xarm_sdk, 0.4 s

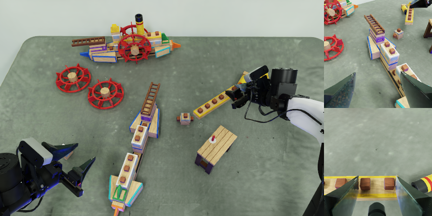R 507 -247 87, 65 51 -56, 59 -81 -5, 45. L 232 186 175, 72 -54 -44, -59 -80 1, 58. Camera -7 -8 715, 57 0 -82, 1 -100 0
right.set_servo_cartesian([506.8, -247.0, 87.0, -175.3, -55.8, 32.1])
right.set_gripper_position(437)
left.set_servo_cartesian([231.8, 185.9, 174.7, 178.9, -63.7, -35.5])
left.set_gripper_position(566)

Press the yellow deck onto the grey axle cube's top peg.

right.set_servo_cartesian([483.9, -243.2, 51.8, -179.2, -60.7, 44.4])
right.set_gripper_position(0)
left.set_servo_cartesian([231.6, 186.1, 174.5, 178.9, -63.7, -35.5])
left.set_gripper_position(576)
